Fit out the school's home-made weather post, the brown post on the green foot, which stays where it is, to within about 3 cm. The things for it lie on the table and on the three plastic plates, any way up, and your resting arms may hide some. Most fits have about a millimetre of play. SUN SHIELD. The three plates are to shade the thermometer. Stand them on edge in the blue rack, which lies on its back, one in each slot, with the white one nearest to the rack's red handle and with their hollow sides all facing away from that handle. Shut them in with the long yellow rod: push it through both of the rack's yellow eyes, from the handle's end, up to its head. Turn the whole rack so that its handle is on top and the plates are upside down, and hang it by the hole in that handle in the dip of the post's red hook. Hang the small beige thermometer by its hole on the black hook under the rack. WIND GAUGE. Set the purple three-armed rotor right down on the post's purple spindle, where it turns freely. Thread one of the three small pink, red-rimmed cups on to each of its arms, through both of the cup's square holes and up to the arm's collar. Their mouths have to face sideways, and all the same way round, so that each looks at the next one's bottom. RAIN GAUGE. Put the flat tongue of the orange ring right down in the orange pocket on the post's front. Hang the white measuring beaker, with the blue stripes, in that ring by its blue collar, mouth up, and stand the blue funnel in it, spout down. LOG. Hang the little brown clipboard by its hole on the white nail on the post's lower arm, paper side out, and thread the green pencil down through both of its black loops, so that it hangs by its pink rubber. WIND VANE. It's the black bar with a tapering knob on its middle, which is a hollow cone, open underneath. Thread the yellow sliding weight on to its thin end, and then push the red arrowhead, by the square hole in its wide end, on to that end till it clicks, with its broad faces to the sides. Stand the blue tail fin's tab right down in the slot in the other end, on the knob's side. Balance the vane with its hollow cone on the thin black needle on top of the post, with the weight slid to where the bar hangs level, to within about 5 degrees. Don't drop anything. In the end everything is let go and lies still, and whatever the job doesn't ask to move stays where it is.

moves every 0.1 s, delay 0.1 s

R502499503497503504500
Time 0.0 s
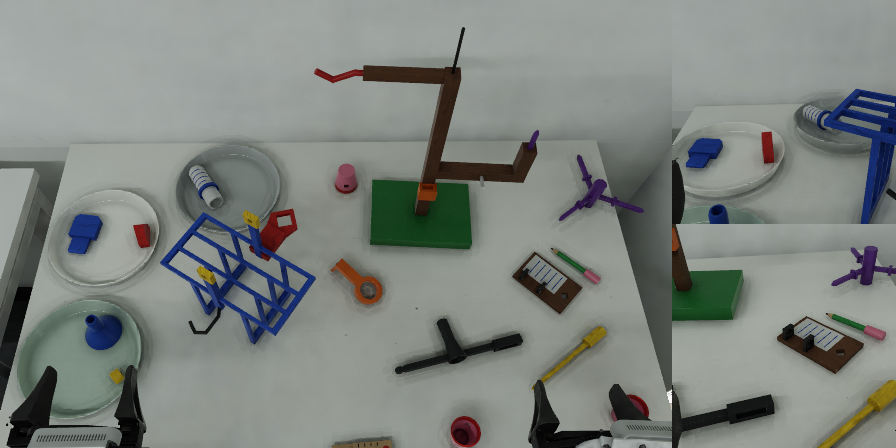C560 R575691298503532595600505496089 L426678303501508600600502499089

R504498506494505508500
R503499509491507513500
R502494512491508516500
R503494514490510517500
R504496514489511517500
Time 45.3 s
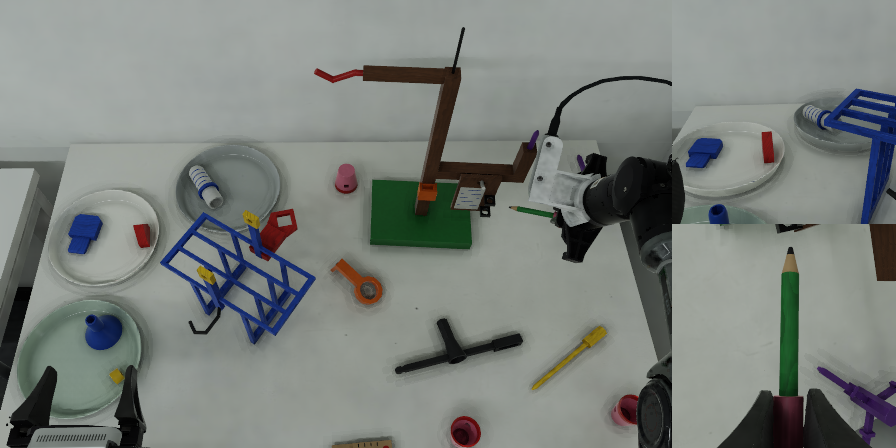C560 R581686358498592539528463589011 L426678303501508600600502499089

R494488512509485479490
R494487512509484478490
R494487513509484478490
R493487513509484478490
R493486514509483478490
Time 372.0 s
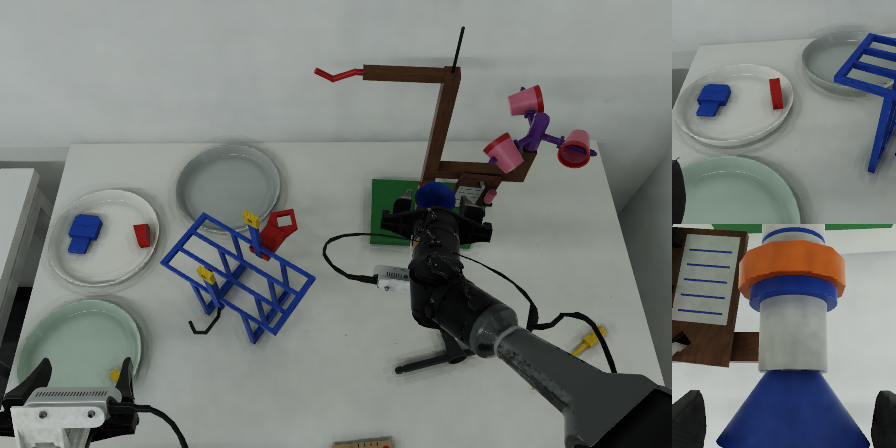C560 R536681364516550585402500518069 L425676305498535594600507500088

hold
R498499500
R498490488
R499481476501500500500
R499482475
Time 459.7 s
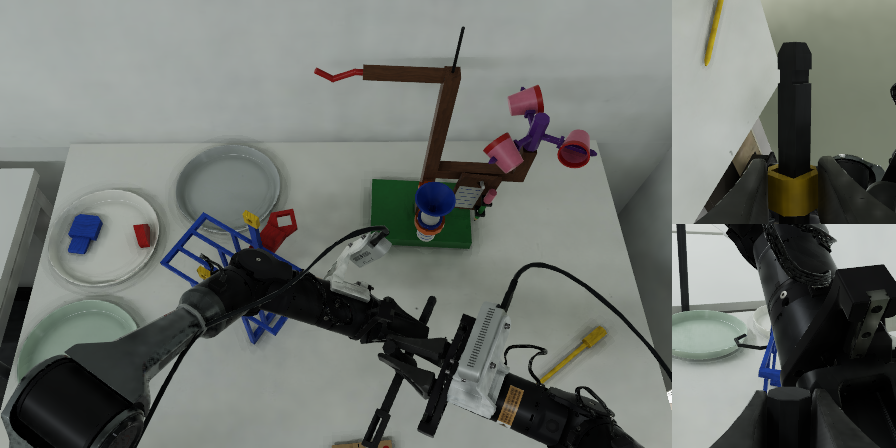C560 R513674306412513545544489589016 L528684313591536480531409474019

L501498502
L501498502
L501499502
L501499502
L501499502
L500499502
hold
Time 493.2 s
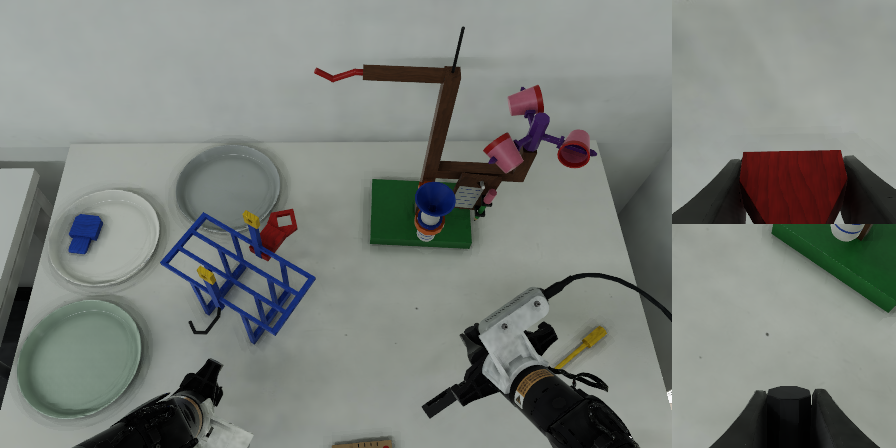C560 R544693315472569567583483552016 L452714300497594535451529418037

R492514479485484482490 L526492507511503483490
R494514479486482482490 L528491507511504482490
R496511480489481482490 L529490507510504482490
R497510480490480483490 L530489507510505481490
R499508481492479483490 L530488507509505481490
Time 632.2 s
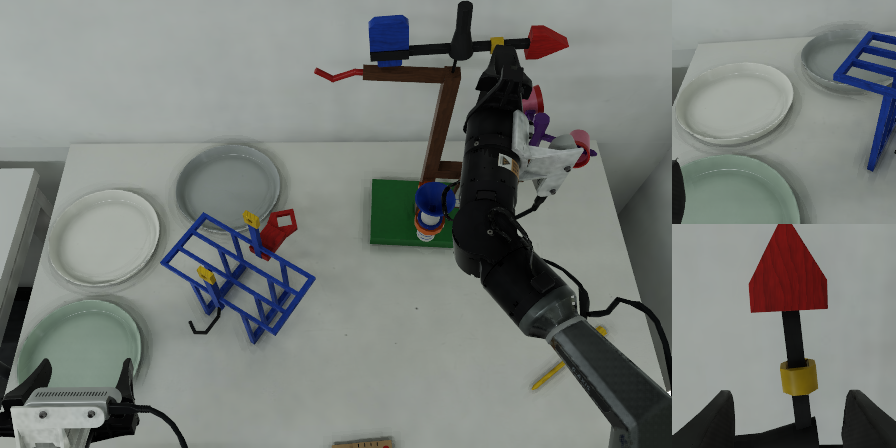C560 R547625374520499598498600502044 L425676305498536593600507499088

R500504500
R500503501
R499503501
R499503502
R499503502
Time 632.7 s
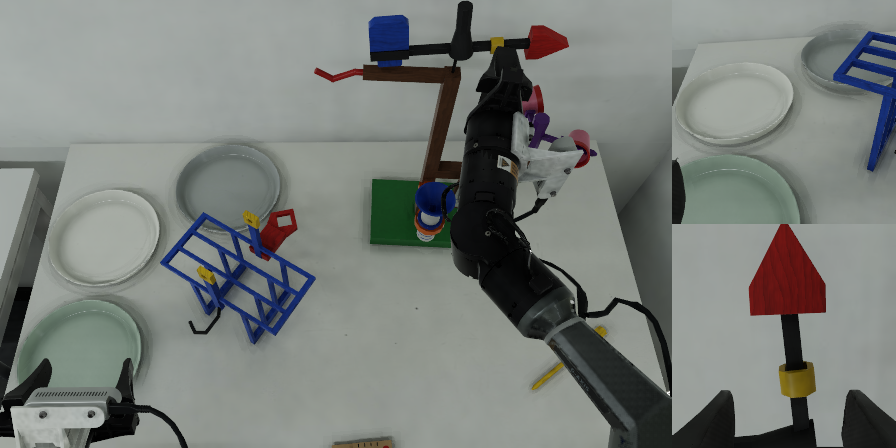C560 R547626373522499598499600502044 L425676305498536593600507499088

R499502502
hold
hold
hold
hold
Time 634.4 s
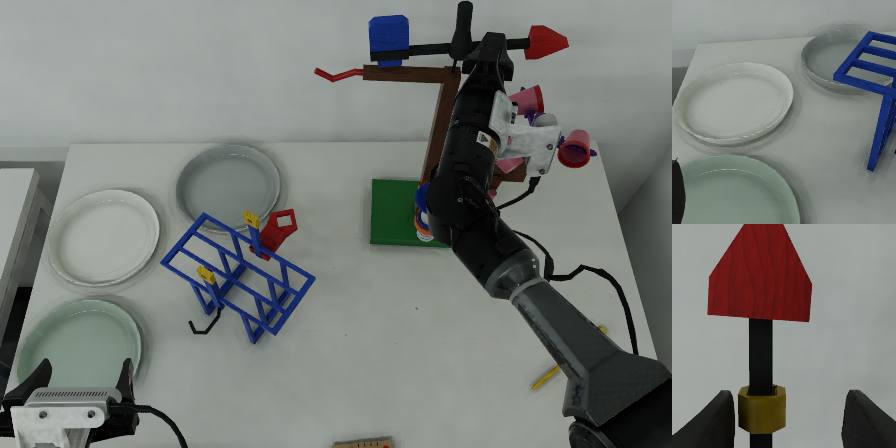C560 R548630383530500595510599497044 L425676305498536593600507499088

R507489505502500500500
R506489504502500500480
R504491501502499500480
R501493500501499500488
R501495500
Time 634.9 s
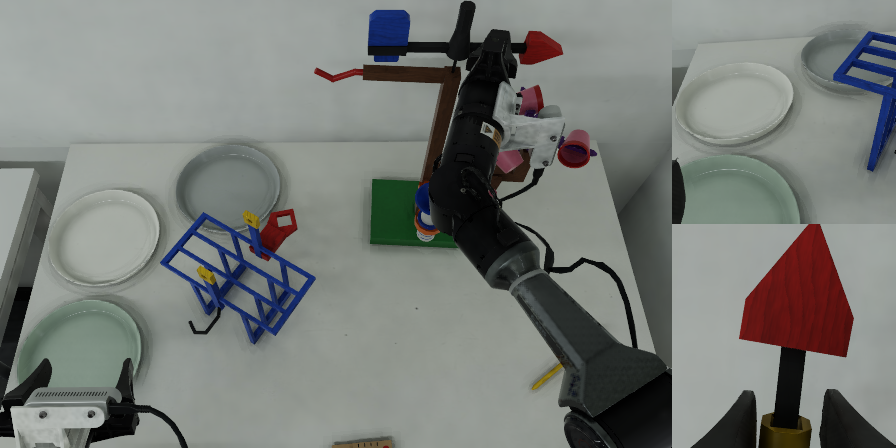C560 R550628385531498595511599498025 L425676305498536593600507499088

R501494500
R501494499
R501494499
R500496499
R501496498
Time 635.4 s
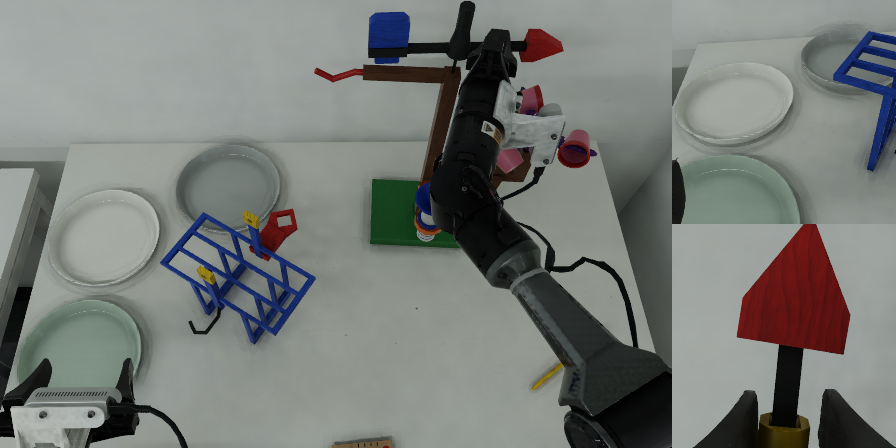C560 R549628386530499595511599498024 L425676305498536593600507499088

R501496498
R501496498
R501497499
hold
hold
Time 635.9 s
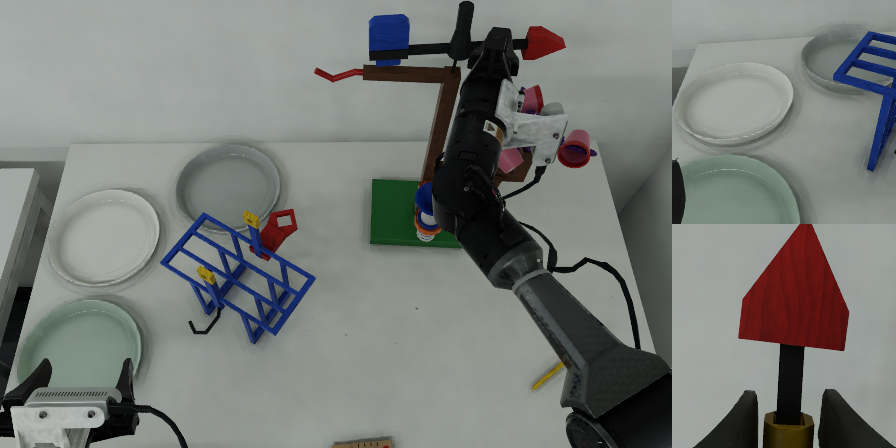C560 R550627385530498595511599499024 L425676305498536593600507499088

hold
hold
R499500500501500500488
R499500500501500500488
R499500500500500500493
R500500500500500500493
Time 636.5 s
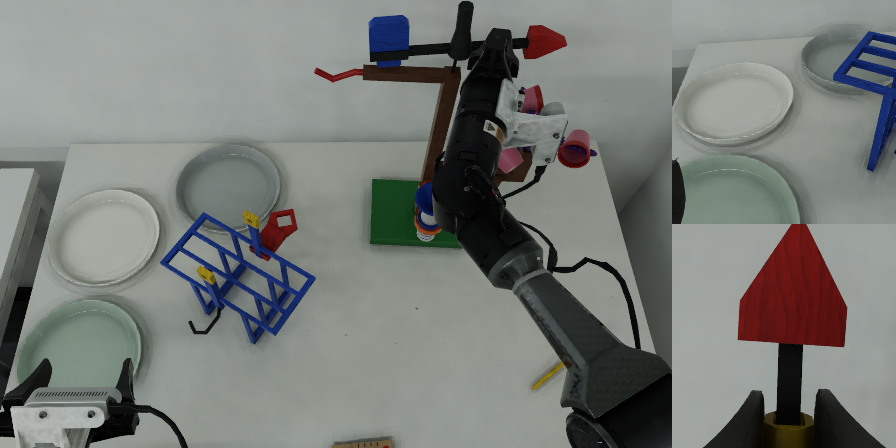C560 R550627385530498595511599499019 L425676305498536593600507499088

R500501500500500500493
hold
R501499498500500503490
R503498496501500505490
R504499496501500506504
R504502497500500506500
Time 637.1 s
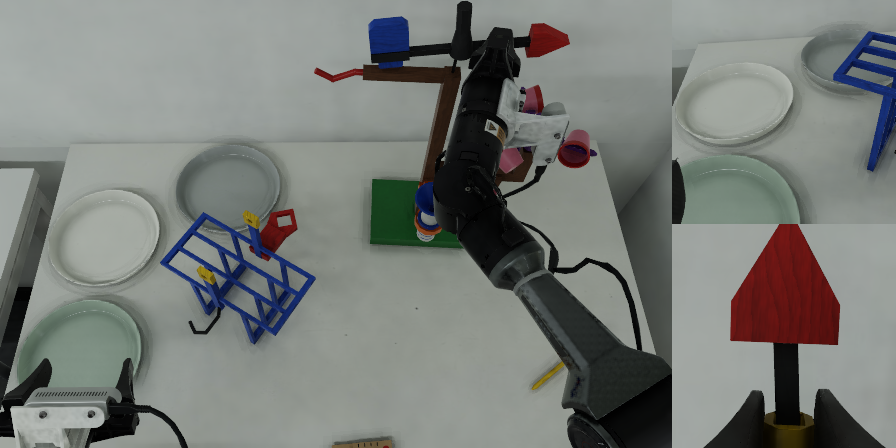C560 R550626385530497595509600500019 L425676305498536593600507499088

R503504499500500506490
R504504500499500506490
R503505501499500504504
R503505503
R503504502499501502490
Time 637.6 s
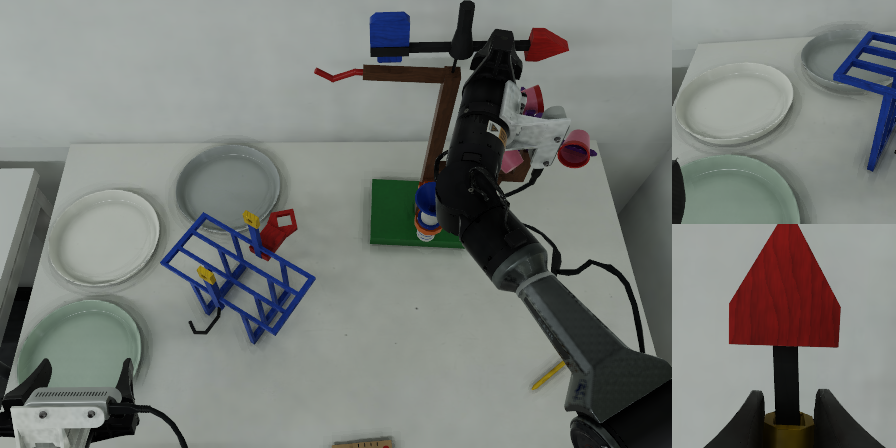C560 R550627385529499596504600500019 L425676305498536593600507499088

R503504502
R503504502499501502504
R503504502
R503504502499501501490
R503504502
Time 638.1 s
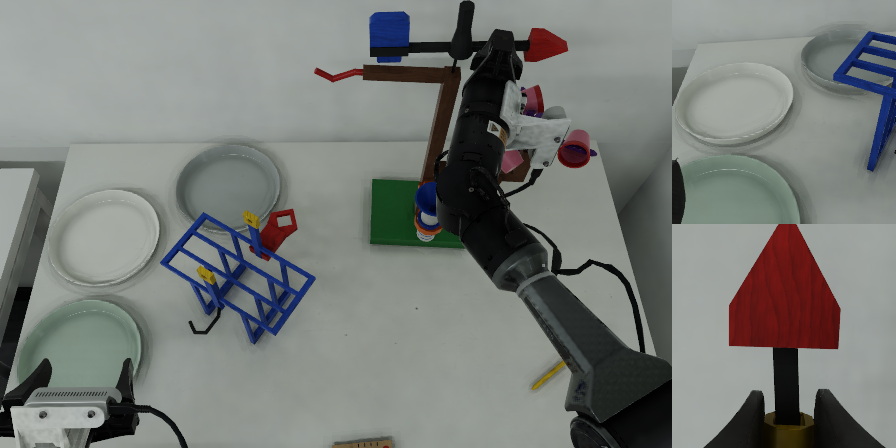C560 R550627385529499596503600500019 L425676305498536593600507499088

R503503502500501501504
R502503502
R502503501500501500490
R502502501
R500501500500500500504
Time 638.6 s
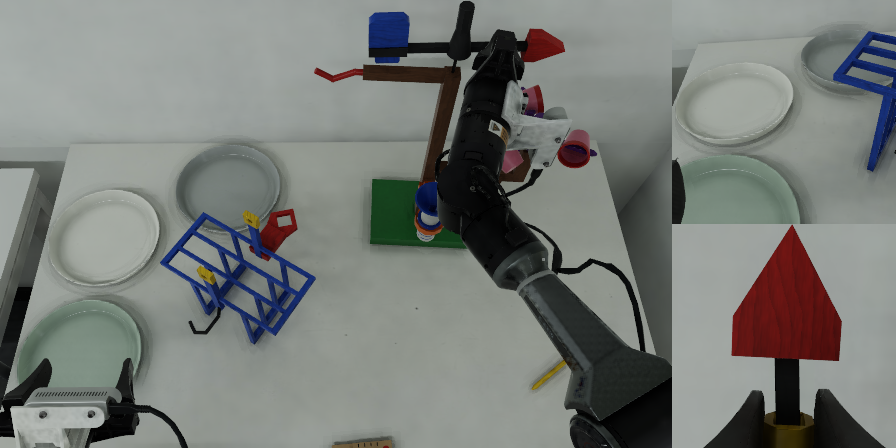C560 R551628385530499595502600500019 L425676305498536593600507499088

hold
R498501499500500499490
R498501499
R498501499500500499504
R498501500
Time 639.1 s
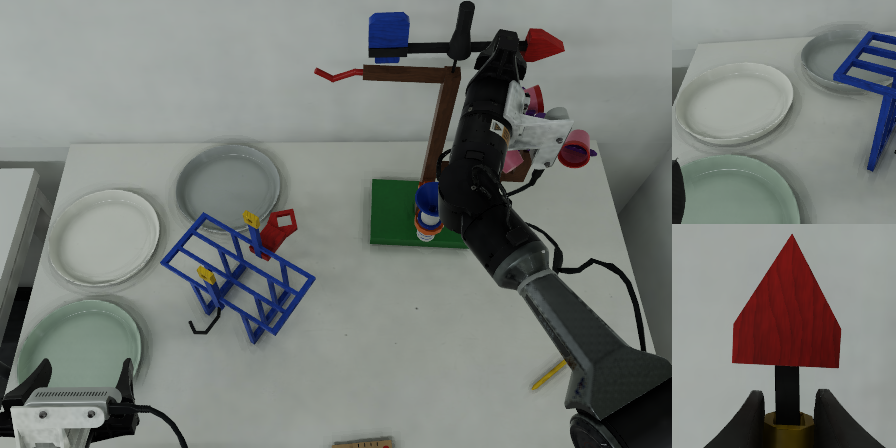C560 R551628385531499595501600500019 L425676305498536593600507499088

R498501500499499499490
R498500500
R498500500500499500504
R498500500
R498500500500499500490
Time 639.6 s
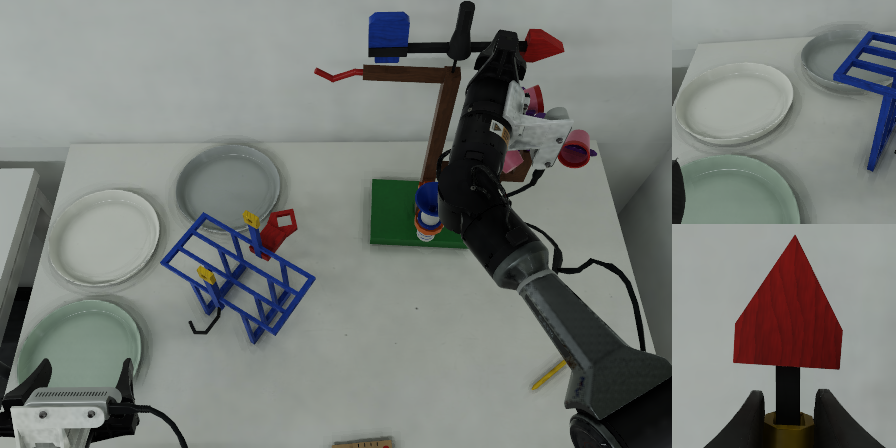C560 R551628385531499595502600500019 L425676305498536593600507499088

hold
R499500500500499500504
R499500500500500500527
R500500500500500500527
R501499500500500500517
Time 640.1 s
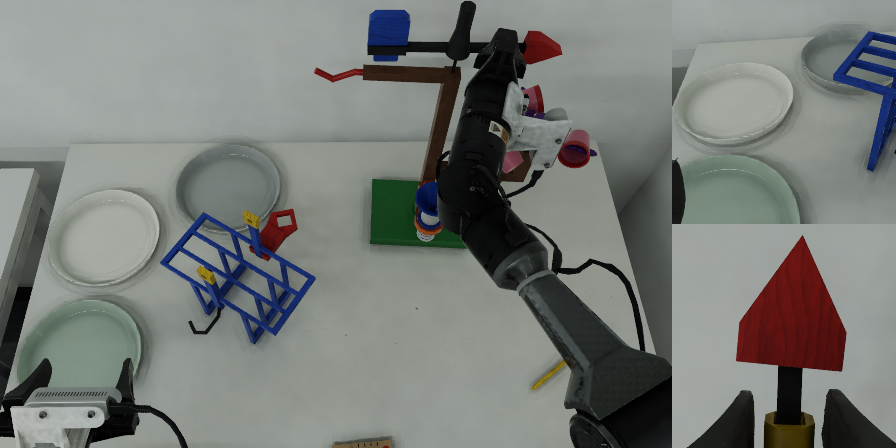C560 R551628385531500595502600500035 L425676305498536593600507499088

hold
hold
hold
R495500492
R491500486500499500500
R491499485
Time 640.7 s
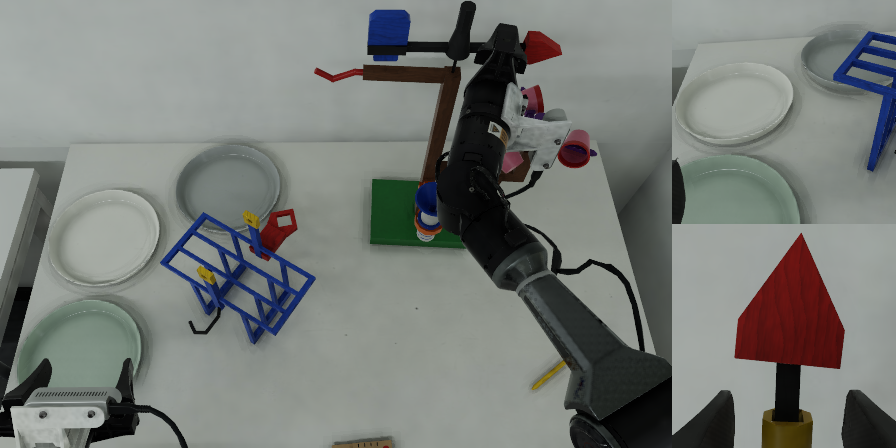C560 R550629384530500595502600499044 L425676305498536593600507499088

R494497484
R498496484
R501496485
R501496488
R503497489
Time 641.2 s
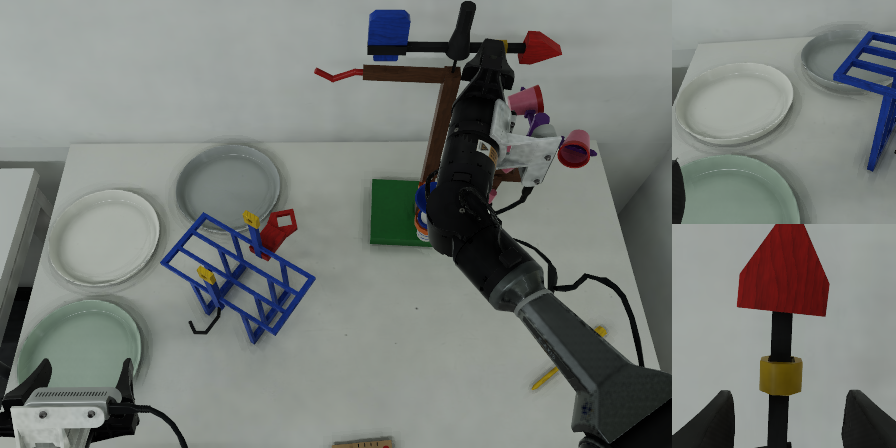C560 R546629379528501596503600499044 L425676305498536593600507499088

R504498489
R505498489
R504498489501503500500
R504498491501503500500
R504498494501503500500
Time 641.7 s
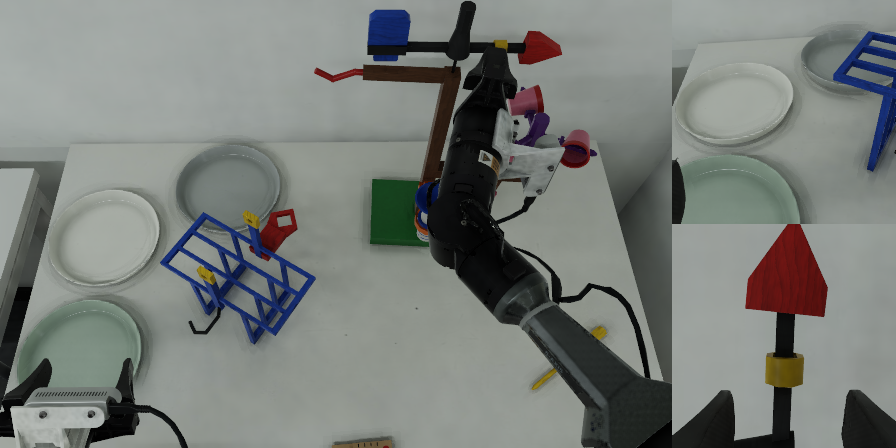C560 R546628376528500596502600499044 L425676305498536593600507499088

R504499496
R503499498
R503499498
R503499498
R502500498
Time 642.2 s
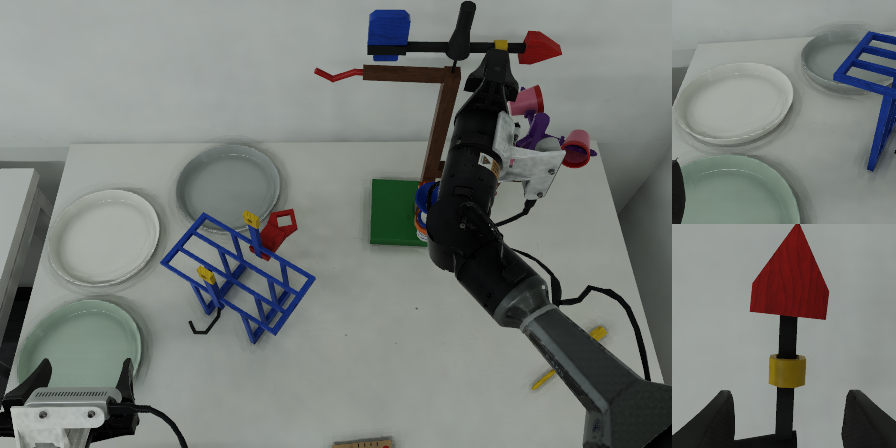C560 R547628375529500596503600499044 L425676305498536593600507499088

hold
hold
hold
hold
R505505495498496496500 L506497505498504500500
R509511490495493491500 L513493510496507500500
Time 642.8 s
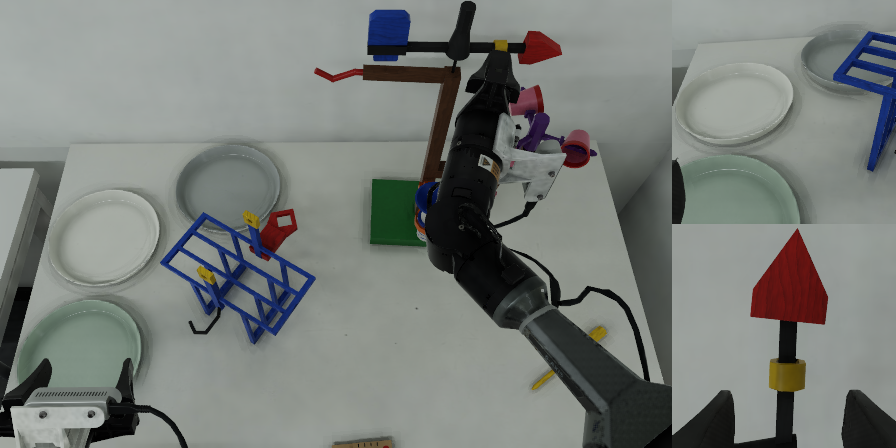C560 R547628374530500595503600499044 L425676305498536593600507499088

R511517483493489486500 L516491514494508500500
R510521478493486484500 L516491514494508500500
R509523474493485482510 L518492515493509500493
R509525473493485481510 L522493516492510500493
R510526473493486481513 L525493518491511499489
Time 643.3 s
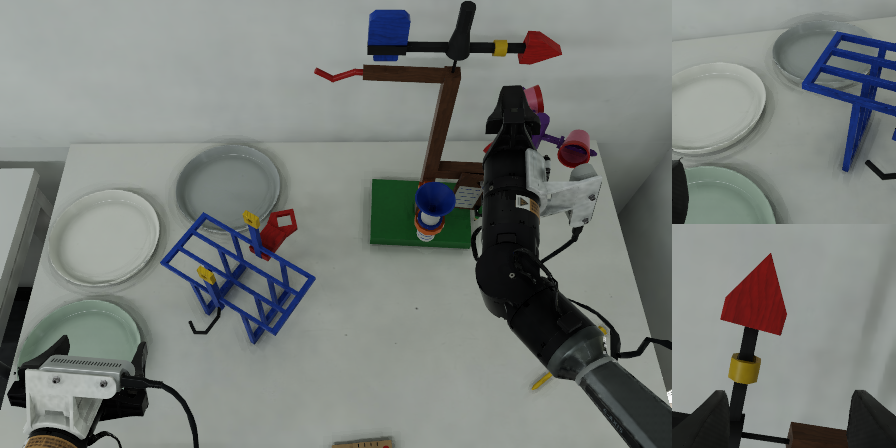C560 R552634364514503599522597494050 L431673310507544590599507489084

R511527472493487480508 L526494519490511499493
R512527472493489480511 L527493519490511499489
R513528471493490480508 L528493519490511499492
R514528471494492480511 L529492520491511499488
R515529471494493480508 L530493520492511498491
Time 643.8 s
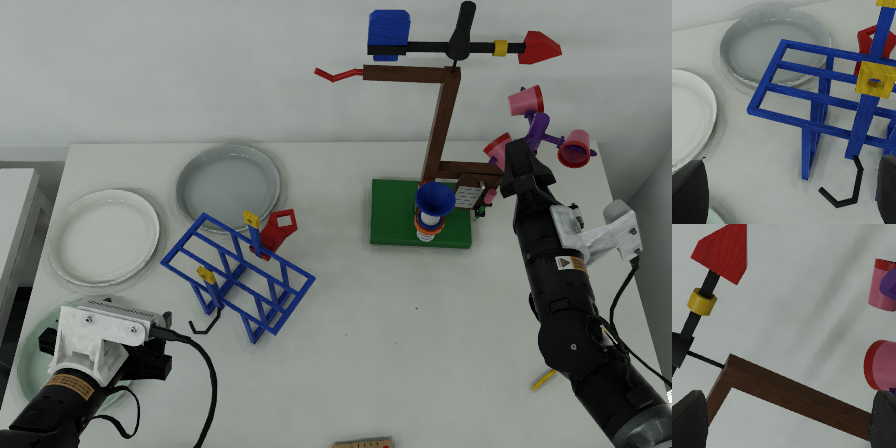C560 R555643350495510599550586494068 L441670320519555581596505474066

R516529472494494480511 L531492521492510498487
R517528472494495480508 L532492520492510498491
R518528472495497480511 L530492519493510498495
R518528473495498480508 L528493518495510498500
R519527473495499481500 L527495517496510499500
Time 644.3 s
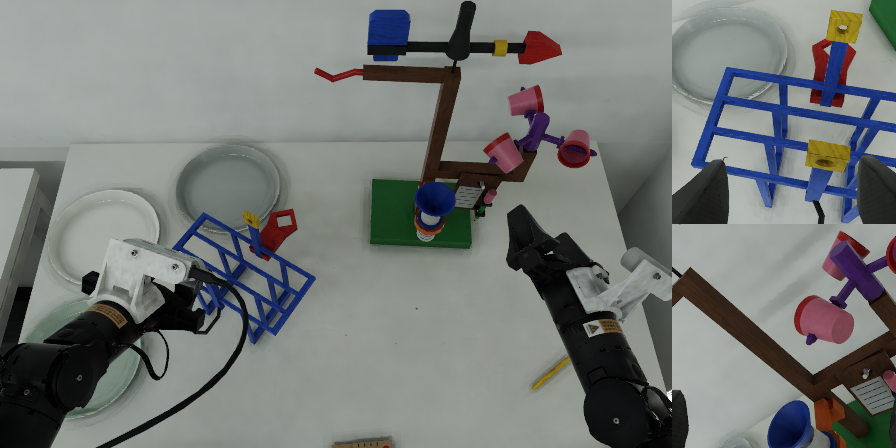C560 R559653334486519597576564499085 L452669331529564572592501462051

R519526474495500481500 L526495516496509499500
R519526474496501481500 L524495514496509500500
R519526474496501481500 L522496512497509501500
R519526474496502482500 L520496510498508501500
R519526475495503482500 L519496508498508500500
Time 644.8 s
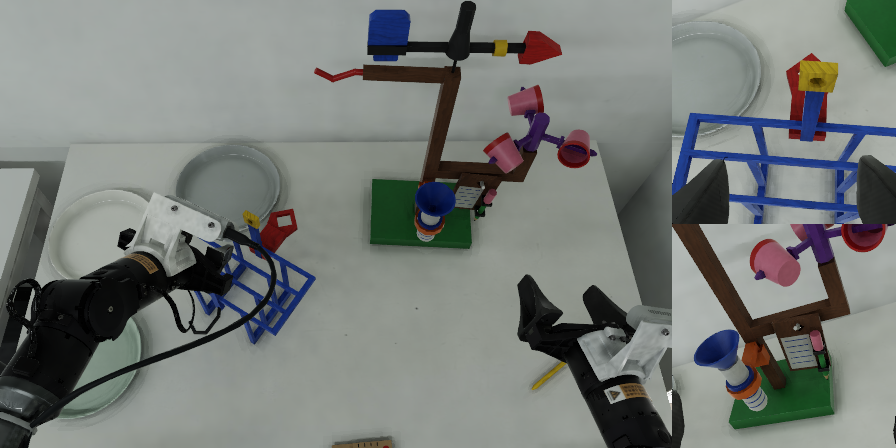C560 R565663319487528595594534502087 L461670342534568565588502452051

R513517487496504491500 L514494501498505499500
R512515489497504493500 L512493499499505498500
R511513490498505495500 L511492497499504498500
R511513490498505495500 L510491498499504498500
R507509497498504499500 L508490494499503498500
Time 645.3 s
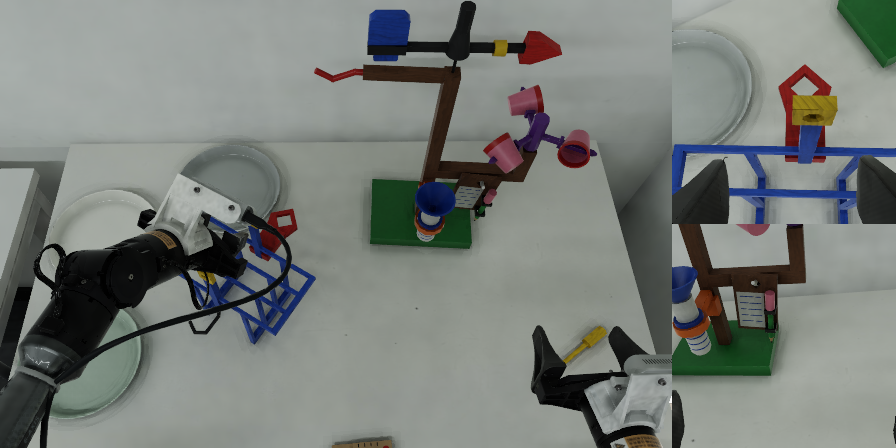C560 R571670308495533594600509502087 L464672348535571562585503448051

R504506499499503501500 L508489493500503498500
R503505499499503503500 L508489492500503497500
R502505499499503503500 L508489493500503498500
R502505500499503503500 L507488492500503497500
R501504502499502504500 L507487491500503497500
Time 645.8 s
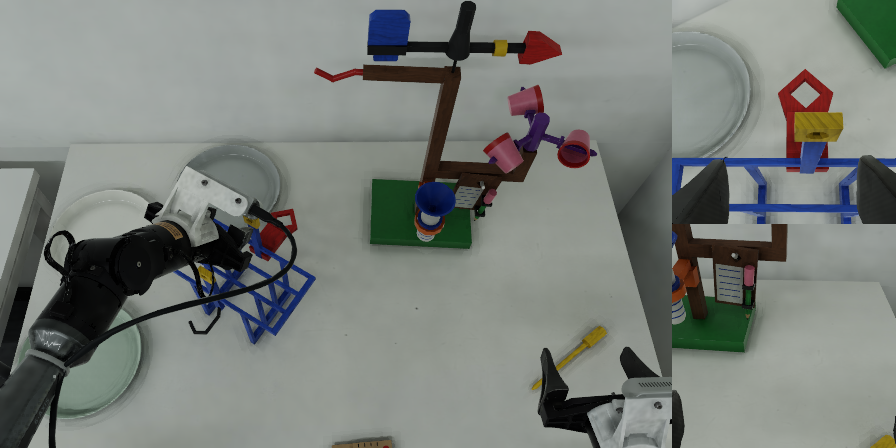C560 R573674303500535594600499501087 L466674350535572560584503447051

R500502502500502504500 L507487490500503497500
R500501502501502503500 L507487490500502497500
R501501502501502503500 L507487490500502497500
R499500504501502505500 L507486489500502497500
R498498507500501507500 L506485488500502497500
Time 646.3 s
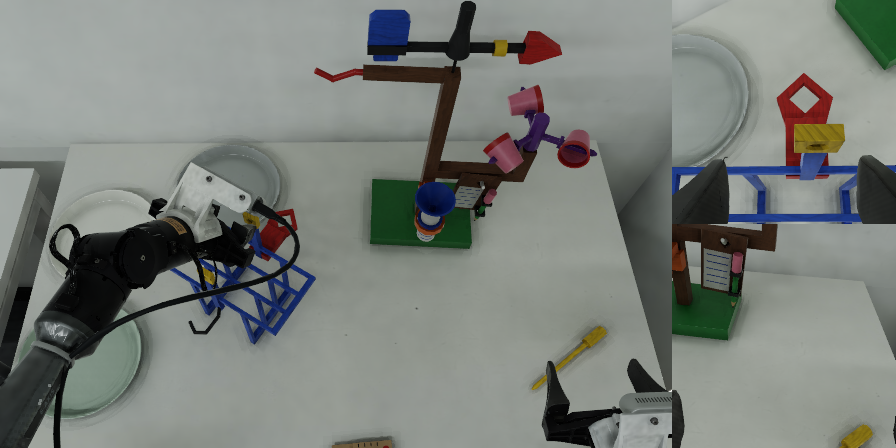C560 R575676300504534594600490500087 L467674352536572559584503446051

R496497509500501509500 L505485487500502497500
R496497509501501510500 L505486487500502497500
R496496509501501510500 L505486487500502497500
R496496509501501510500 L504486489501502497500
R496496509501501509500 L503489492501501497500
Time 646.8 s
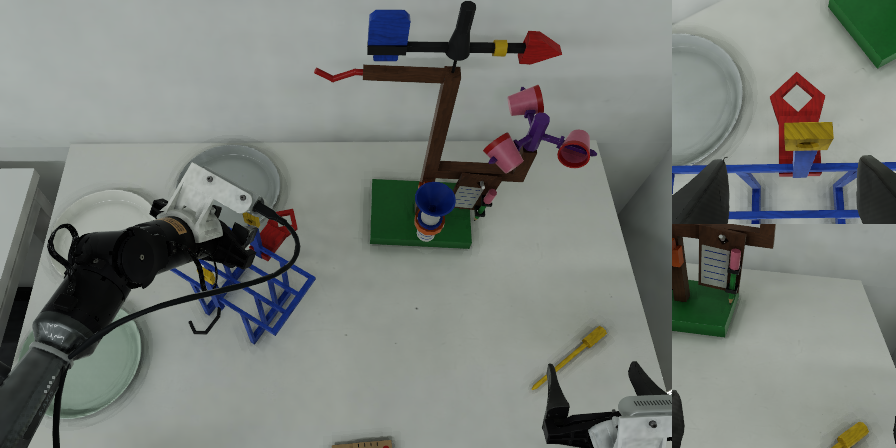C560 R575676300504535594600490499087 L467673350537572558583502445051

R497496507501501507500 L502494496
R498497505501500505500 L501498498
R498498502
R499498501
hold
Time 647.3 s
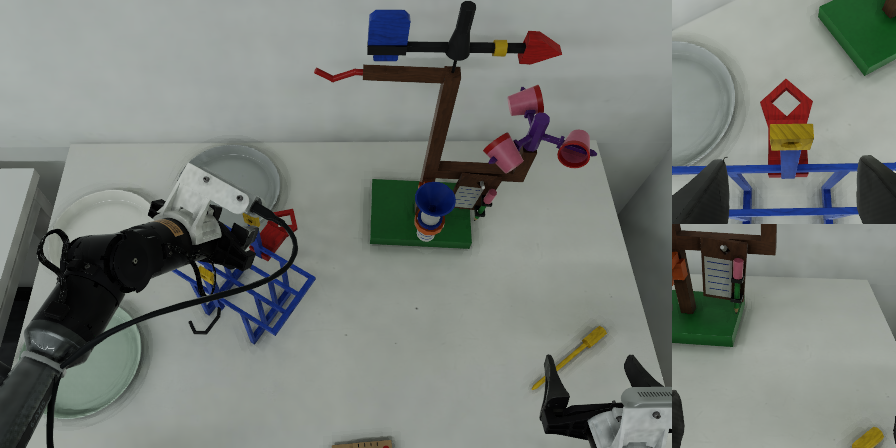C560 R575676302503534594600497498087 L468670349539571559583500444051

hold
hold
hold
hold
hold
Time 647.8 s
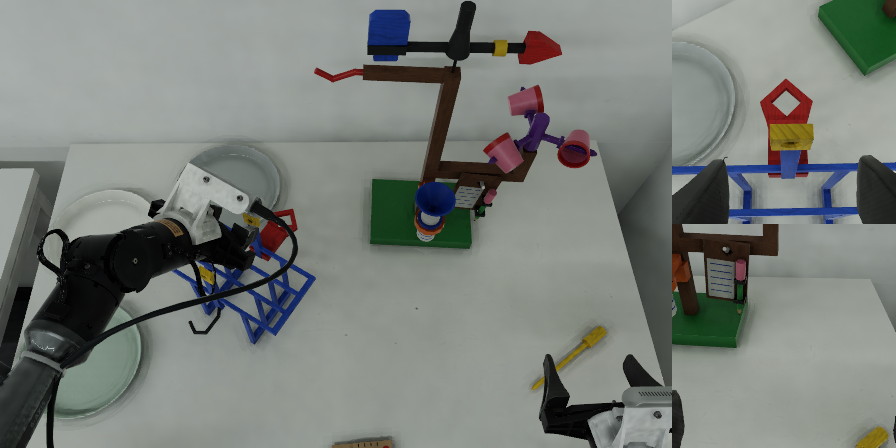C560 R574675302502534594600498498087 L468670349539571559583500444051

hold
hold
hold
hold
hold
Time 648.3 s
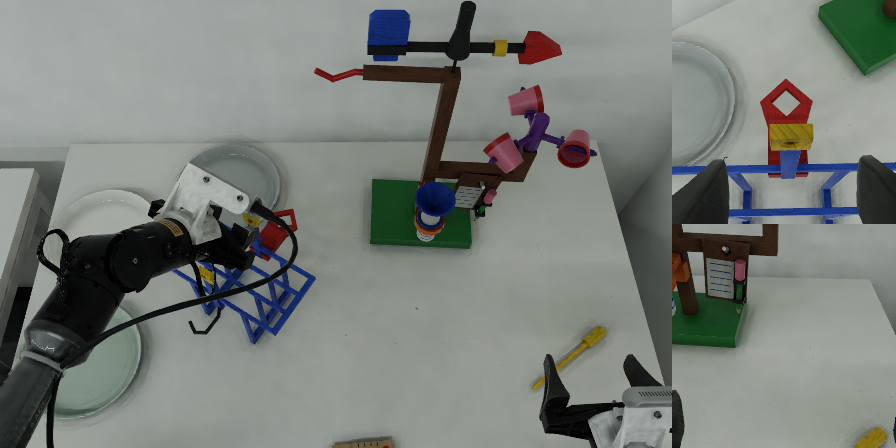C560 R574675302502534594600498499087 L468670349539571559583500444051

L502509505500500500494
L504515509501500500494
L504515510
L505513513501499500494
L506509515502499500495
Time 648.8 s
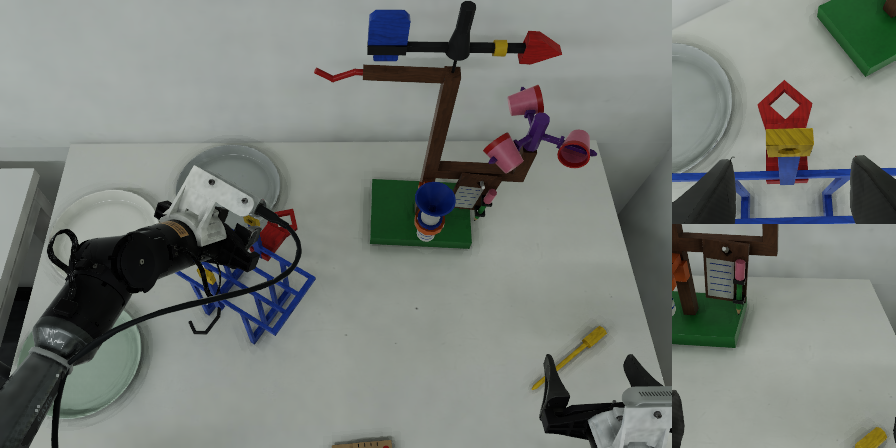C560 R574675302502534594600498499087 L469673350540570559583501444044

L506507515
L506506513
L505504512
L504504511
L504504510
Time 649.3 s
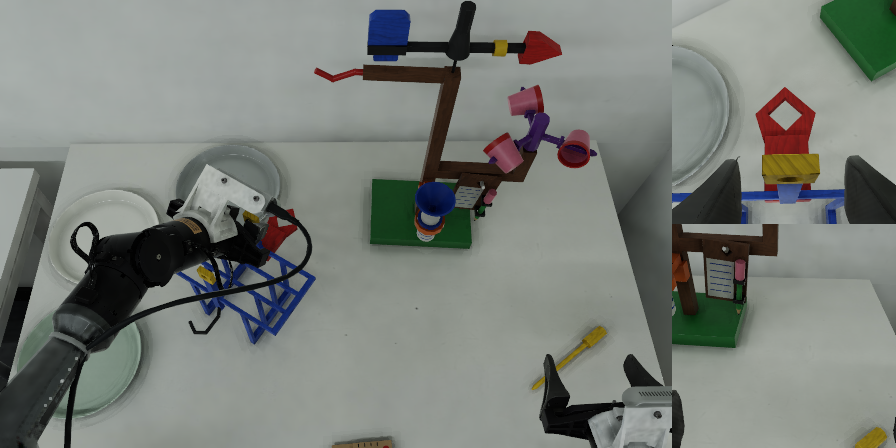C560 R574675302502534594600498499087 L472677353539570559583501444041

L503503509
L502501506501500500500
L501500504
L501499503
L500499504
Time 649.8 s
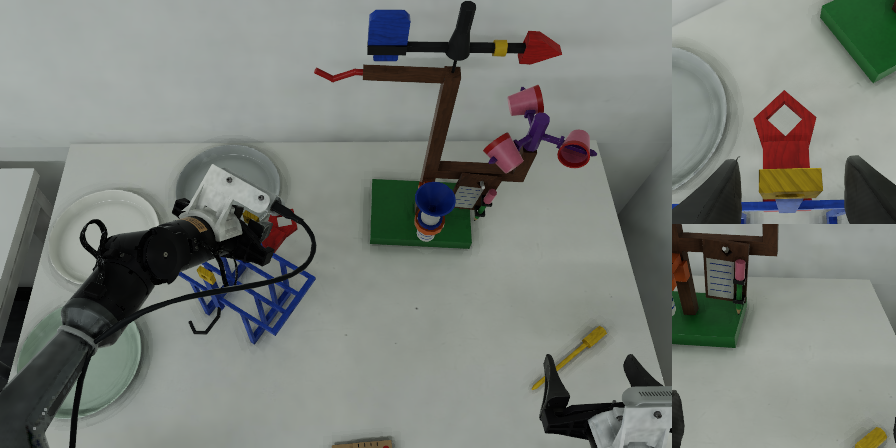C560 R574675302502534594600498499087 L473679354540570559583501444041

L500499504
L500499504
L500498504
L500498503
L500498502
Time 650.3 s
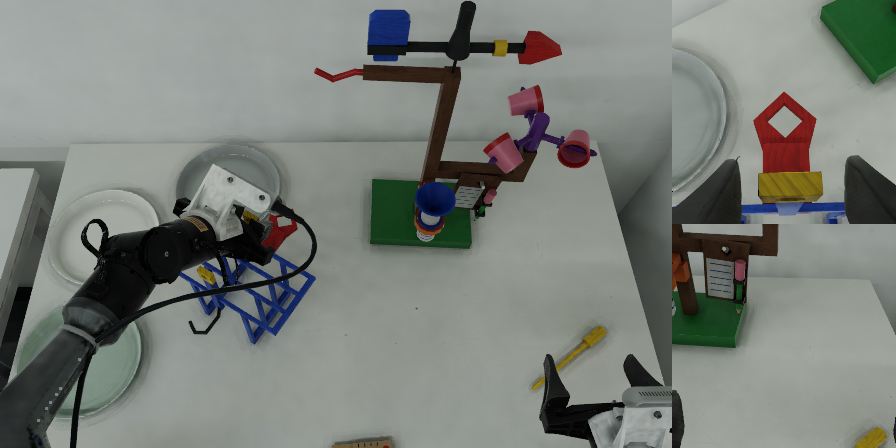C560 R574675302502534594600498499087 L473679355540570559583501444041

L500499501
L500499501
hold
hold
hold
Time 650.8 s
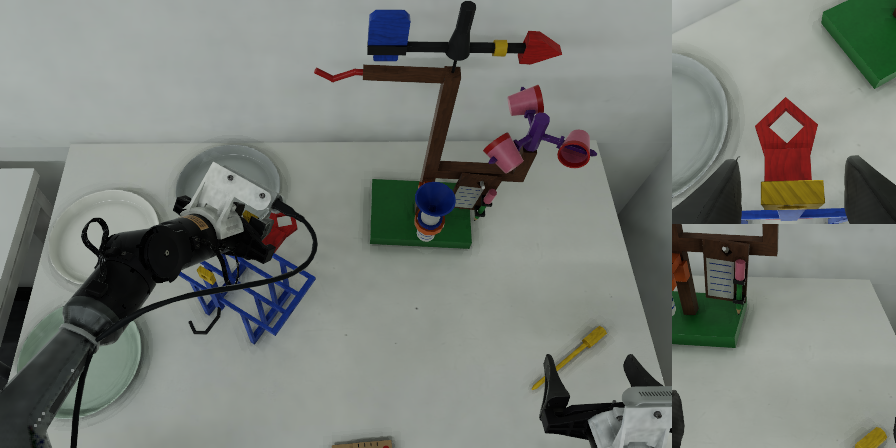C560 R574675302502534594600498499087 L473679355540570560583501444041

hold
L499501500499500501470
L499501500499500501470
L499501499499500500484
L500501498499500500490
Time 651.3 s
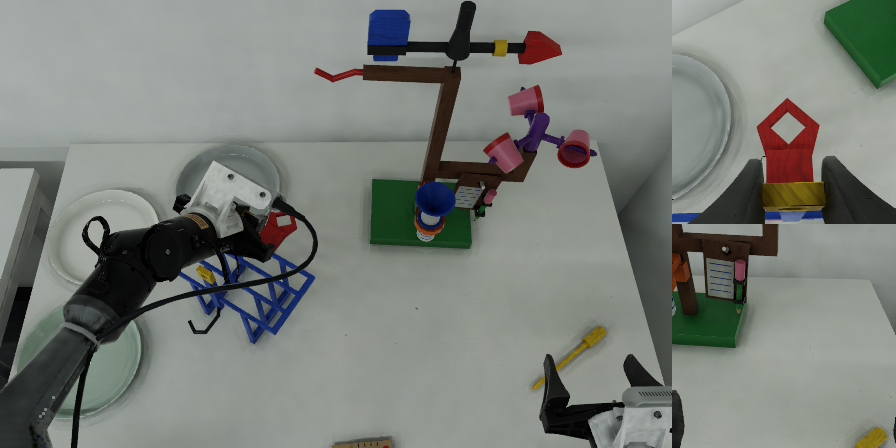C560 R574675302502534594600498499087 L473679356539570560583502444022

L499501498499500500490
L499501499499500500490
hold
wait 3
L497485498
L493469497500499500490
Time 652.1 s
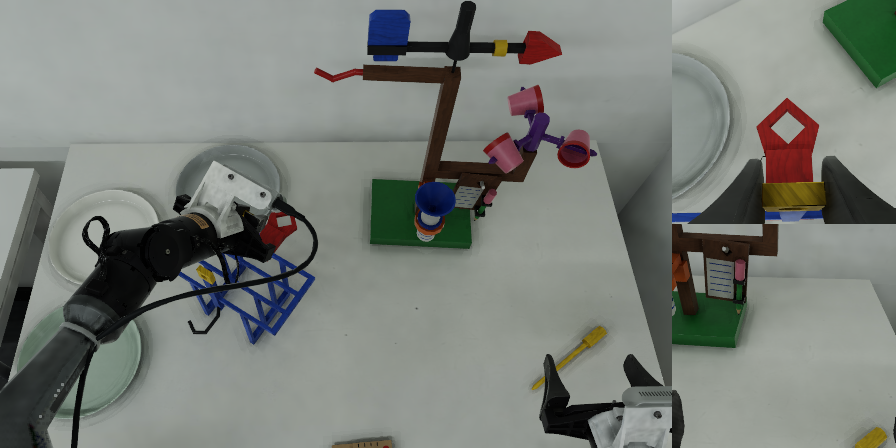C560 R574675302502534594600498499087 L473679355539570559583501444022

L496471499498496500490
L500477503497492500490
L500485506496487501490
L499490508495483501490
L497492510495479501490
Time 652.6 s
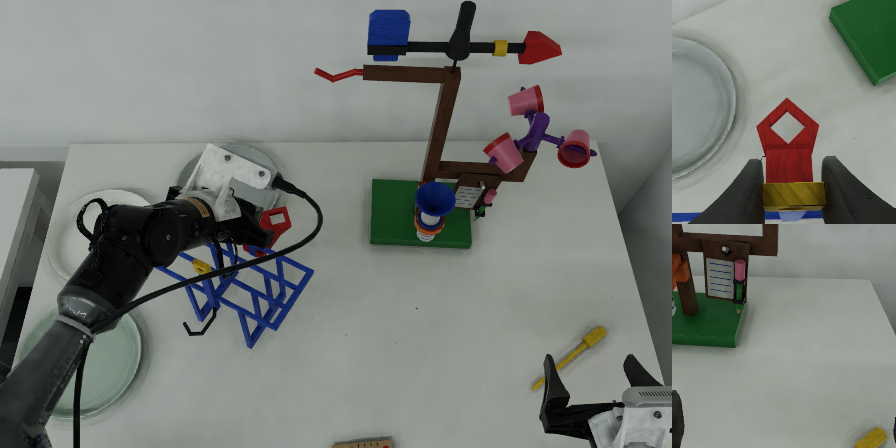C560 R574675302502534594600498499087 L472672355533576557587499451022

L495492512497477501490
L495492513499476501490
L495492514501477501490
L494492515504477502490
L494492515505477502490
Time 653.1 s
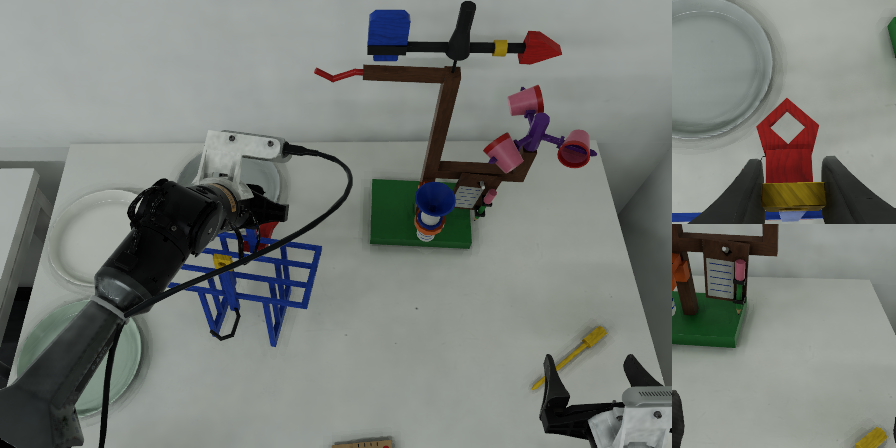C560 R574675302502534594600498499087 L471672358513581558598497482022

L494491515507477503490
L493490515509477503490
L492491514510478503490
L491493513511478504490
L491493511510481506490
